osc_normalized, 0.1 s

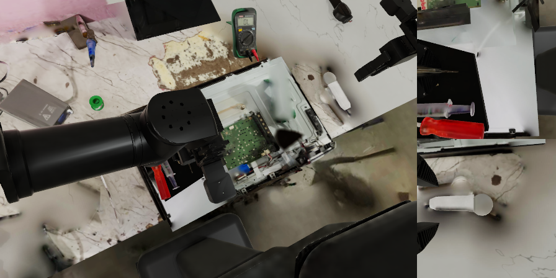R 331 -562 129, -1 0 -100, 2 -100 0, 47. L 306 -7 48, 0 0 -100, 3 100 0, 4. Camera 206 134 713, 18 -30 -94, -40 -89 21

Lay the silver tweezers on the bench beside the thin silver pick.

[0.000, 0.000, 0.000, 0.000, 0.000, 0.000, -0.03, 0.002, 0.006, 0.052, 0.000, 0.000, 0.000, 1.00]
